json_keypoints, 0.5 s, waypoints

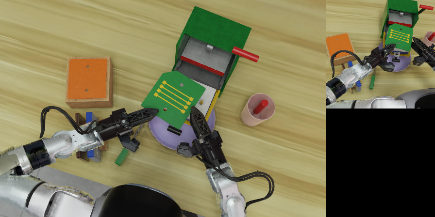R 282 -25 217, 77 64 0, 0 0 -100, 25. L 255 63 215, 63 -78 0, 0 0 100, 3. Camera 73 -18 978, 25 8 -97, 31 -95 0
{"right": {"points": [189.9, -101.3, 216.8, 282.4, -24.8, 239.1, 282.3, -24.7, 194.0]}, "left": {"points": [179.7, 156.7, 214.3, 254.7, 63.1, 226.3, 254.7, 63.0, 203.4]}}

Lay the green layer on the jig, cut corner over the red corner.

{"right": {"points": [200.4, -92.0, 217.2, 293.2, -15.7, 239.5, 293.0, -15.8, 193.7]}, "left": {"points": [179.6, 156.7, 214.0, 254.6, 63.1, 224.8, 254.7, 63.1, 204.8]}}
